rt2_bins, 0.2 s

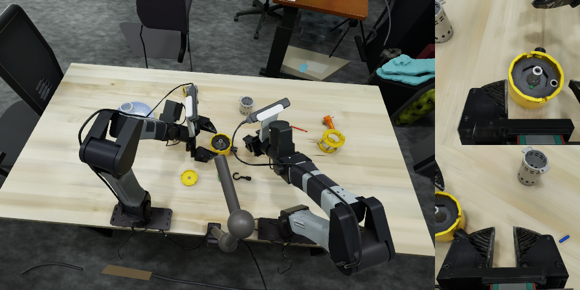R 318 -114 108, 74 34 -58, 51 -84 15, 27. L 293 24 66, 13 -86 -49, -99 -15 0, 93. Camera -170 -8 846, 50 3 -87, 9 -100 2

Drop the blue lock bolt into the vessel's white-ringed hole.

0 133 120 120 130 128 101 183 128 128 128 128 128 128 0
